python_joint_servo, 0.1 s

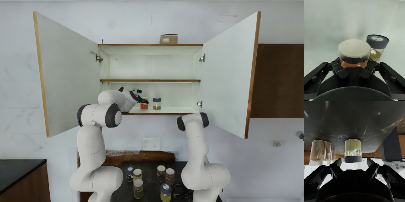R joints 8 34 -28 -162 96 97 -58, 261 -196 101, 33 85 -40, -94 35 -2, 85. L joints -2 -10 -14 -107 -51 153 9, 643 56 734, 72 -55 -42, -61 -79 1, 78. Camera -577 21 919, 99 -3 -14, -3 -100 0
right.servo_j([0.135, 0.599, -0.496, -2.825, 1.678, 1.691, -1.016])
right.gripper.move(0.085)
left.servo_j([-0.031, -0.174, -0.247, -1.874, -0.890, 2.667, 0.163])
left.gripper.move(0.078)

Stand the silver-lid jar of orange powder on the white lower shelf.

right.servo_j([0.132, 0.611, -0.488, -2.821, 1.719, 1.692, -1.038])
left.servo_j([-0.035, -0.147, -0.249, -1.865, -0.885, 2.688, 0.174])
left.gripper.move(0.051)
